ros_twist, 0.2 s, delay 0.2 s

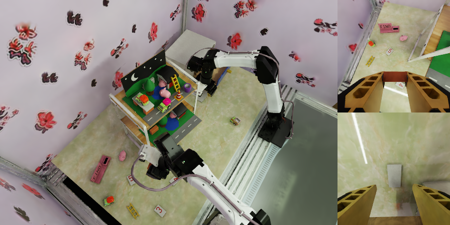R 392 -242 65, 0 0 -100, 100 1 0, 69. L 323 279 206, 54 19 -82, 29 -96 -3, 38. Camera 119 448 1024, 31 -42 -86, -81 -59 0

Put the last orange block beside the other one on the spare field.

right_twist: {linear: {x: 0.000, y: 0.000, z: 0.000}, angular: {x: 0.00, y: 0.00, z: 0.00}}
right_gripper: {position: 0.070}
left_twist: {linear: {x: 0.055, y: -0.165, z: -0.016}, angular: {x: 0.05, y: -0.24, z: -0.67}}
left_gripper: {position: 0.027}
